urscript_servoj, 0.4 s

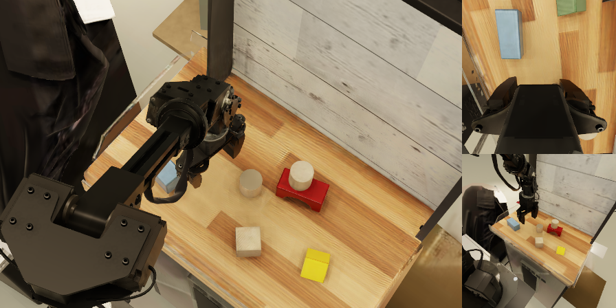R joints 18 7 30 3 54 -65, 267 82 67, -2 0 -100, 99 -16 -2, 55. Camera 11 -147 849, 32 25 -91, 62 -79 0
servoj([0.3163, 0.1223, 0.5184, 0.0466, 0.9384, -1.1362])
rq_move(6)

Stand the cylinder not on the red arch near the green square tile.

servoj([0.2114, 0.1601, 0.4920, 0.0353, 0.9281, -1.2236])
rq_move(1)
